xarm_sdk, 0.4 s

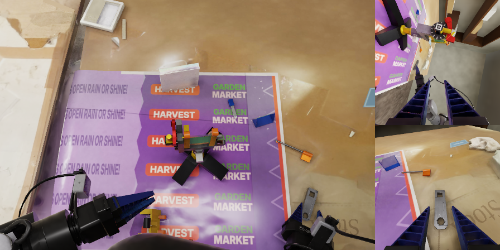R 288 -305 27, 87 -18 -46, -21 -98 -2, 47. L 213 91 209, 64 -75 -16, 27 2 96, 32. Camera 153 -4 862, 34 7 -94, 21 -98 0
right.set_servo_cartesian([287.8, -304.8, 26.6, -178.1, -62.5, -13.7])
right.set_gripper_position(385)
left.set_servo_cartesian([213.4, 90.6, 208.5, 99.5, 12.7, 42.4])
left.set_gripper_position(260)

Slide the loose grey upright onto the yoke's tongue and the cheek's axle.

right.set_servo_cartesian([302.9, -307.1, 17.0, -179.3, -63.9, -12.2])
right.set_gripper_position(377)
left.set_servo_cartesian([213.5, 90.5, 208.6, 99.5, 12.7, 42.3])
left.set_gripper_position(267)
